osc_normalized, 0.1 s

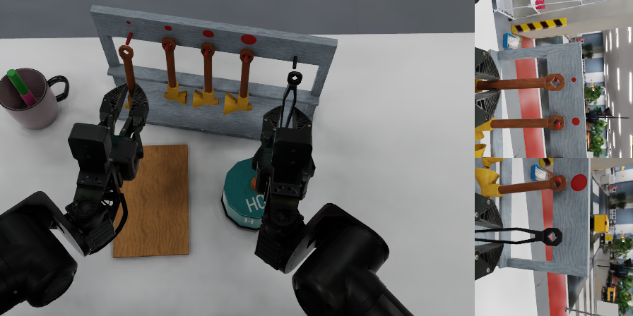R 560 -112 129, 93 -14 -33, -15 -99 0, 18. L 606 151 124, 98 -13 -18, -13 -99 -1, 13. Camera 147 2 865, 41 -4 -91, -2 -100 3

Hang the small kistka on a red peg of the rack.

[0.003, 0.000, -0.003, -0.005, 0.000, 0.001, 1.00, 0.000, 0.000, 0.000, 0.000, 0.000, 0.000, 1.00]
